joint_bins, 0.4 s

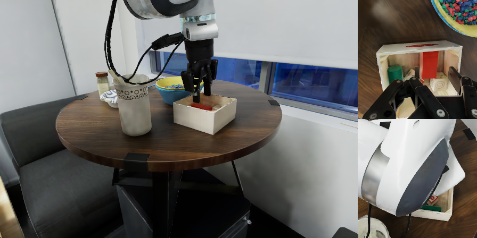R joints -23 14 10 -118 0 139 74, 603 -136 66, 13 1 -99, 99 4 13, 52. Camera 146 -492 256, 65 64 -41, 70 -72 -3

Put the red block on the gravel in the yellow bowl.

128 135 128 128 126 135 129 150
